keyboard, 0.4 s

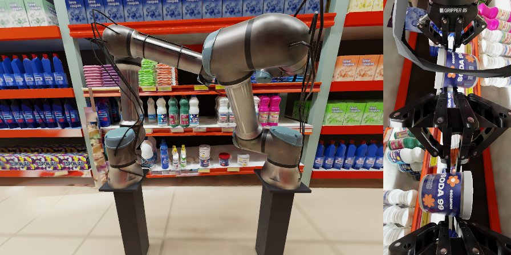R 321 -131 1009, -25 22 94, -4 -98 22, 16. L 205 -133 986, 28 18 94, 4 98 -20, 15. Camera 277, -1 25 97, 100 2 0

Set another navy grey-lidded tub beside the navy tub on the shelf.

R> d1 f1 w18 x1 L> d1 f1 w18
